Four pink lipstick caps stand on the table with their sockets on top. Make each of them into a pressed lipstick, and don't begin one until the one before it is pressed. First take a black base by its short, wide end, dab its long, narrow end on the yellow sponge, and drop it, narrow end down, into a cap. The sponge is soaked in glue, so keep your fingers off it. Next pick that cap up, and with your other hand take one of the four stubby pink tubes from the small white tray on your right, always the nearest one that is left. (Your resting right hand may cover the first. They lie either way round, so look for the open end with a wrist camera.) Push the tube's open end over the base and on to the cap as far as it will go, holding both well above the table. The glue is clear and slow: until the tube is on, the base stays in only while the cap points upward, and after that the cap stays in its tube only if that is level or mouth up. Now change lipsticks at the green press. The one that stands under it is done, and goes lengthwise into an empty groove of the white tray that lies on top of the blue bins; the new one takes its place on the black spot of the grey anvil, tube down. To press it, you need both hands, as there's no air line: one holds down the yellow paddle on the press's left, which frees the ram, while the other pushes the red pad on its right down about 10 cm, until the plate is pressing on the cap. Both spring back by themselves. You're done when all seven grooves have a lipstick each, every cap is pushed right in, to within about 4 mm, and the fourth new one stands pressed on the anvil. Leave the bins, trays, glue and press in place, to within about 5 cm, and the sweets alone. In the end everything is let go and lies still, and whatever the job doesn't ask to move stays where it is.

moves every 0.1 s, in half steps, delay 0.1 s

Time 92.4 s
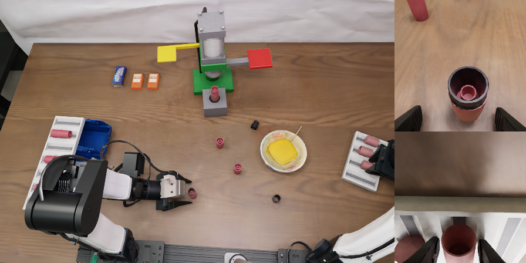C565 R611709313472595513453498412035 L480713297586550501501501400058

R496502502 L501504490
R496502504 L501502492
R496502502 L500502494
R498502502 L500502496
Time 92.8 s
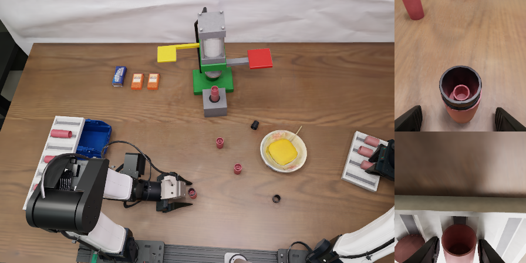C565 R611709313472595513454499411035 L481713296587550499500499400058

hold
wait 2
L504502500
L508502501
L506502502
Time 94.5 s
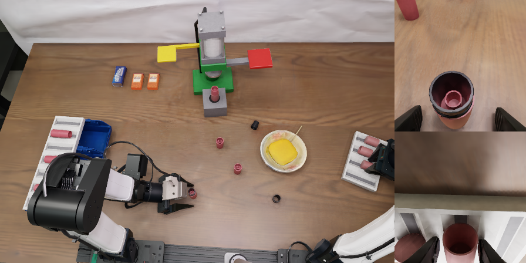C565 R611709314472595513454498411035 L482714295587550498499497400058

hold
hold
hold
R500502500500500500484 L498500502502500502460
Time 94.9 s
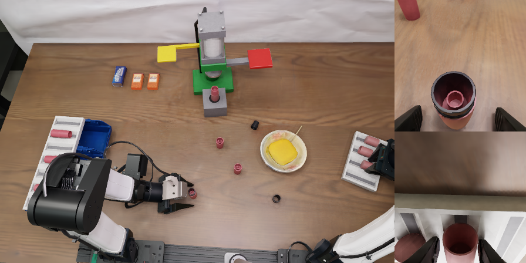C565 R611709314472595513454498411035 L482714295587550498500497400058

R500502500500500500484 L498500502502500502460
R500502498500502500492 L500502502502500502479
R500502498500502500495 L500502500500500500494
R500502498500502500495 L500502500500500500494
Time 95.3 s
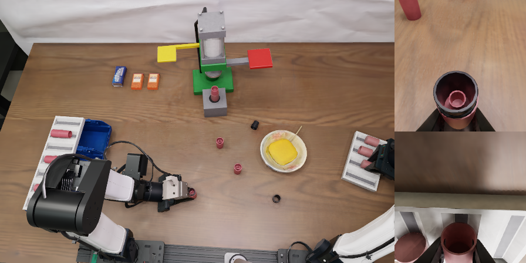C565 R611709314472595513454498411025 L482714295586550499500498400023

R500502498500502500495 L498502498500500500495
R500502498500502500505 L500502498500500500505
hold
hold
hold
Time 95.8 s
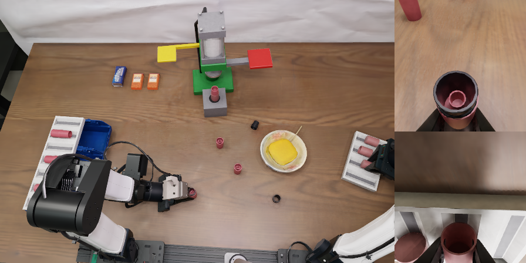C565 R611709314472595513454498411025 L482714295586550499500499400023

R504490500504500498500 L501490508506500500500
R506476504507500493500 L501478516514500499500
R511458509511500489500 L502460528526500496500
R515438513515502485500 L507442534533500491500
R495420512523494488500 L521432534537504487500
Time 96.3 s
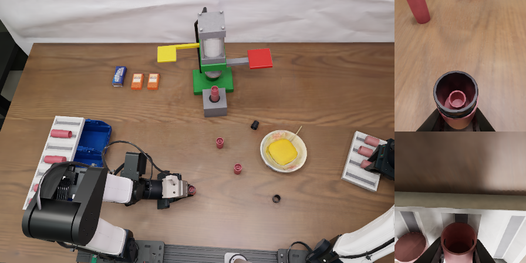C565 R611709314472595514454499411025 L481711299585552505501508400023

R477404510529488492500 L533426535539508483500
R428400502539474505500 L557426536536514479500
R388404499544460519500 L573426536534518475500
R351408494549450530500 L585426535532520473500
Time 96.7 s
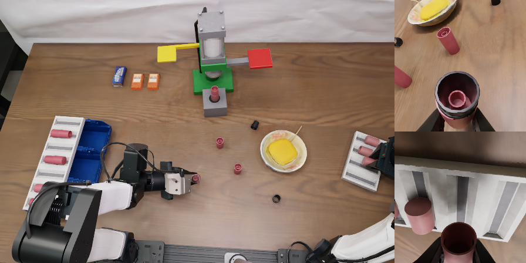C565 R605700313472594521460509409025 L487702307589544514497536407023

R341410495555444534500 L589428539528522474500
R333412493559442537500 L592428547528522474500
R331414496561442539500 L594426549530522475500
R329418494564442541500 L594428547532522475500
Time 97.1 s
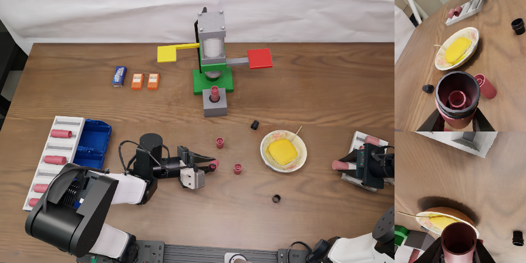C565 R580692309448581527482520404025 L501691314595529513493559419023

R329418492564444543500 L594428547536524477500
R331416490564446545500 L590432547536524477500
R330414488562448547500 L588432543536524479500
R334412485560450549500 L563442515527520484500
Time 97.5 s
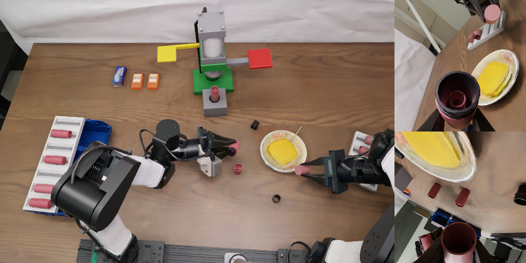C565 R552686306424561522506540409025 L516680323599514508494576436023

R338412485558452551500 L539452489517516489500
R348412484552456552500 L518468480509512493500
R356412478540458553500 L511472487506510496500
R388414485519472543500 L507474491506508496500
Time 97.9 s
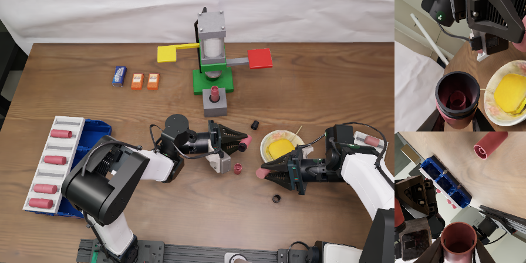C565 R526679305409539511522570432025 L522676324599510504494581442023

R421420490499482532500 L507472491506508496500
R459436493486494521500 L507472491506508496500
R479452494485498515500 L507472491506508496500
R491460493493498513500 L507472493506508496500
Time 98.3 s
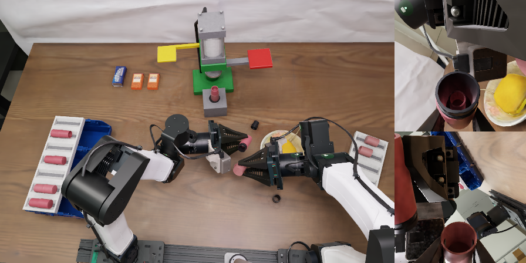C565 R514673305404528504519576438025 L522676323599510504494581442023

R495464490499498510500 L505476494506508496500
R497466490505496510500 L506480496504506496500
R497466490507496507500 L504488496
R497466490509496507500 L502492498
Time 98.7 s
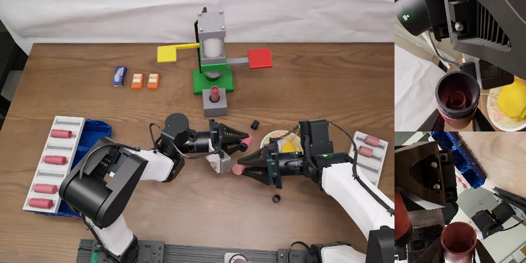C565 R513672306404526504517574435025 L522674323600508502494582443023

R497472492507496507500 L502494500
R498480494504496506500 L500496502
R498490498
R500494500
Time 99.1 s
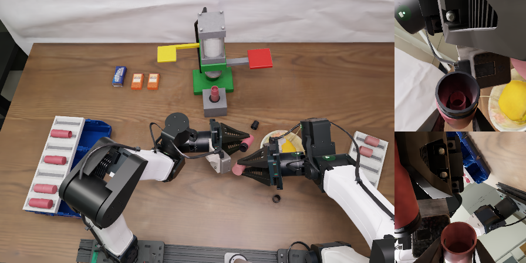C565 R513669304403523503516575436025 L523673322600508501494583444023

R500494504
R500496504
R500496506
R500494506
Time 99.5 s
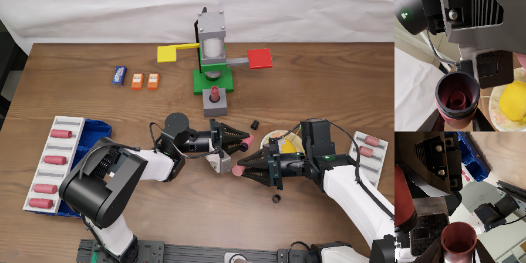C565 R513669304403523502516575436025 L523673322600508501494583444023

R500496504
hold
hold
hold
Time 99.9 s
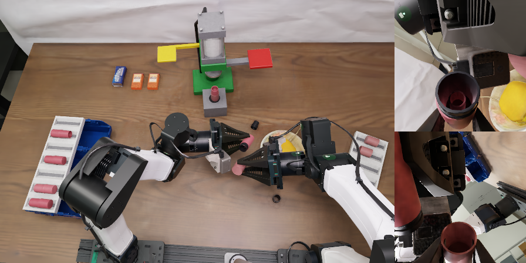C565 R513668304403522502516576437025 L523673322600507501494583444023

R497492508
R493486517500498498500
R490480523
R488482527498496498500
R496494526494498498500
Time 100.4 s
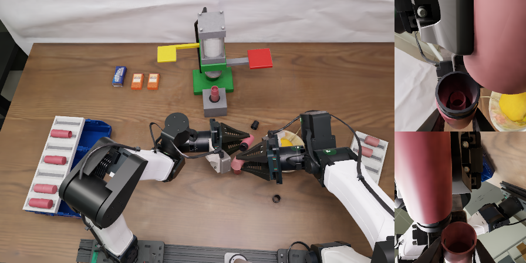C565 R512664307403522502517578440025 L523673322600507501494583444023

R502502524494502498500
R508506519
R511508517496506498500
R509510513496504498500
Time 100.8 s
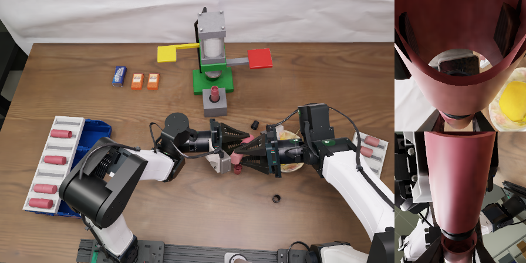C565 R511662309403523501518577439025 L523673322600507501494583444023

R509512511496504498500
R509512509
R507512509
R507512509496504498500
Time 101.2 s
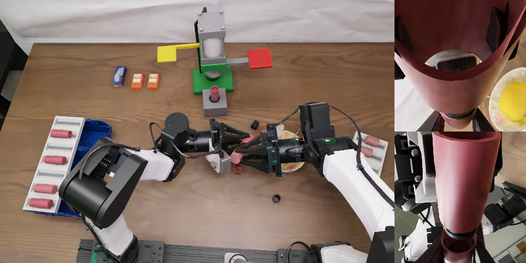C565 R511662310403523501518578439025 L523673322600507501494583444023

R507512509494504498500
R505510508
R502508506
R502504504
